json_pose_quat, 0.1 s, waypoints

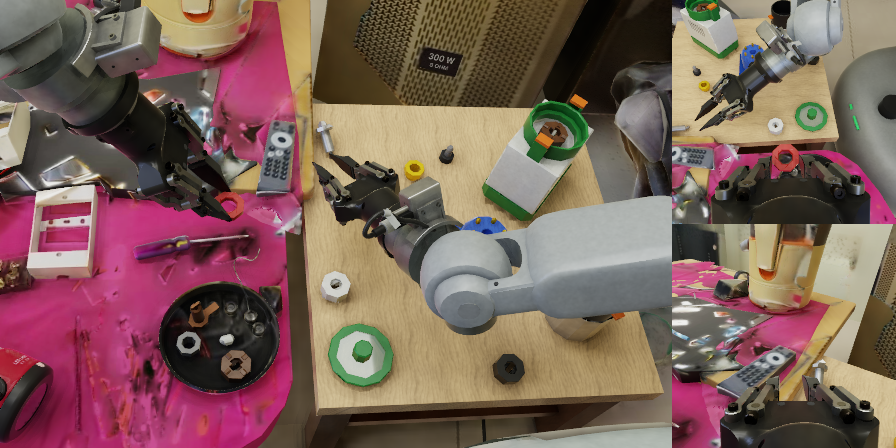R 567 60 74, 81 38 -44, 46 -88 8, 25. L 401 197 239, -2 -54 -84, -100 3 0, 29. Camera 3 205 869, 50 -16 -85, -9 -99 14
{"right": {"position": [0.567, 0.060, 0.074], "rotation": [0.092, -0.820, -0.222, -0.519], "gripper": 0.025}, "left": {"position": [0.401, 0.197, 0.239], "rotation": [0.203, 0.668, -0.688, 0.197], "gripper": 0.029}}

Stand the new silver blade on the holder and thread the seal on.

{"right": {"position": [0.596, 0.041, 0.047], "rotation": [0.078, -0.820, -0.168, -0.541], "gripper": 0.026}, "left": {"position": [0.401, 0.197, 0.240], "rotation": [0.201, 0.669, -0.689, 0.195], "gripper": 0.000}}
